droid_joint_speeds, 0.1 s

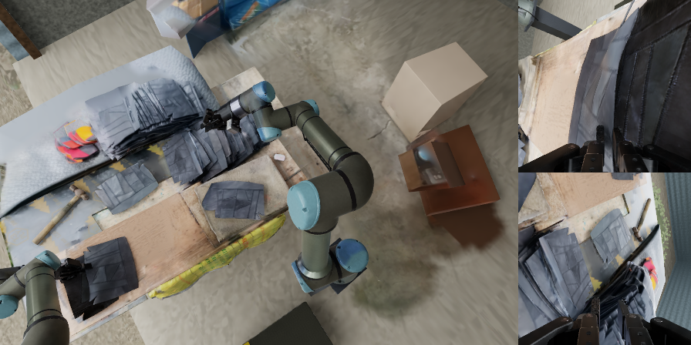R joints 73 -73 97 -134 -44 28, 708 -258 282, 44 63 -64, 36 53 77, 21. L joints 98 -50 85 -97 -135 24, 590 411 55, -25 -74 -63, -6 66 -75, 12. Camera 18 6 1372, 34 -26 -91, -61 -79 0

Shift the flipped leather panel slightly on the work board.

[0.00, 0.00, 0.00, 0.00, 0.00, 0.00, 0.75, 0.00, -0.02, 0.01, 0.00, -0.01, 0.00, 0.99]
